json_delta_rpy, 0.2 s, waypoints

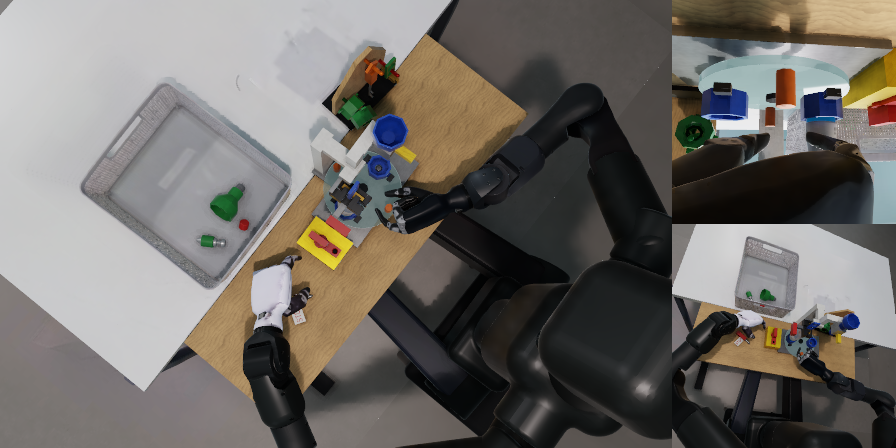R 382 -60 89, 82 10 -56, -12 99 1, 31, tips -31 95 160, -34 145 176, -32 94 110, -52 98 108, -68 101 103. L 426 157 68, -34 -39 -86, 77 -64 -1, 56, tips -7 103 161, -6 180 165, 9 105 109, 27 109 111, 48 115 108. Camera 356 140 1351, 6 -8 -99, -81 -59 0

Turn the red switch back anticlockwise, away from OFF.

{"right": {"position": {"x": 0.1, "y": 0.1, "z": 0.1}, "grip": 0.59, "thumb": {"thumb_x": 0.0, "thumb_y": 0.1, "thumb_z": 0.0}, "index": {"index_x": 0.0, "index_y": -0.1, "index_z": 0.0}}, "left": {"position": {"x": 4.8, "y": -29.1, "z": 21.0}, "rotation": {"roll": -1.4, "pitch": -1.5, "yaw": -3.0}, "grip": 0.98, "thumb": {"thumb_x": 0.1, "thumb_y": 0.5, "thumb_z": -0.1}, "little": {"little_x": 0.0, "little_y": 0.0, "little_z": -0.1}}}
